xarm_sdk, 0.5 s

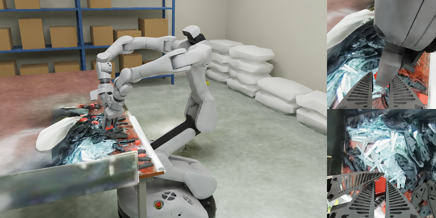R 383 53 142, 5 42 -91, 8 -91 -41, 28. L 385 56 136, 18 -50 -85, -94 -33 0, 45. Base. Camera 642 1671 828, -33 -88 -34, -94 35 0
right.set_servo_cartesian([383.3, 52.7, 142.2, -155.5, -4.5, 3.0])
right.set_gripper_position(197)
left.set_servo_cartesian([384.6, 55.6, 135.7, -179.8, -31.8, -70.8])
left.set_gripper_position(317)
base.move(0.0, 0.0, 0.0)

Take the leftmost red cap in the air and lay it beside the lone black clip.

right.set_servo_cartesian([383.5, 52.6, 142.1, -155.5, -4.5, 3.0])
right.set_gripper_position(167)
left.set_servo_cartesian([384.8, 55.8, 135.7, -179.8, -31.7, -70.7])
left.set_gripper_position(239)
